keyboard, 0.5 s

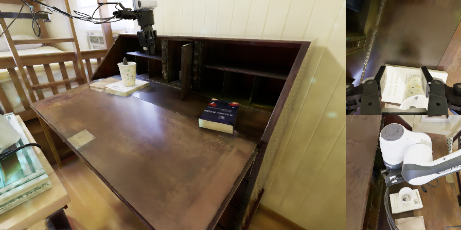R -107 107 839, 8 100 0, -35 3 -94, 46. Camera 284, 0 47 88, 100 0 0

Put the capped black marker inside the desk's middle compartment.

> a59 f2 w15 i7 e16 j9
